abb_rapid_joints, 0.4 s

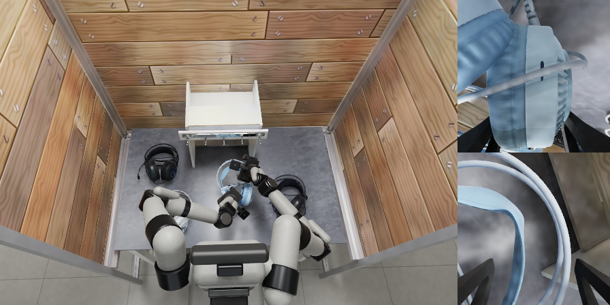R joints -1 40 -26 -126 -25 36 -40, 489 -74 175, 54 44 -72, 84 -31 44, 74. L joints -50 18 -106 -103 -57 62 -56, 361 -13 123, 54 6 -84, -60 72 -34, 52. Camera -105 16 1394, 48 -2 -88, -2 -100 2
T_ROB_R: MoveAbsJ [-0.9,40.0,-26.5,-125.8,-25.3,35.9,-40.1], vmax, fine, tool0;
T_ROB_R: g_MoveTo 73.9;
T_ROB_L: MoveAbsJ [-50.3,17.9,-106.1,-103.2,-57.1,62.1,-55.9], vmax, fine, tool0;
T_ROB_L: g_MoveTo 51.7;

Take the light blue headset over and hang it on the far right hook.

T_ROB_R: MoveAbsJ [-2.5,36.0,-28.1,-120.4,-26.9,33.5,-39.4], vmax, fine, tool0;
T_ROB_R: g_MoveTo 33.4;
T_ROB_L: g_MoveTo 11.3;
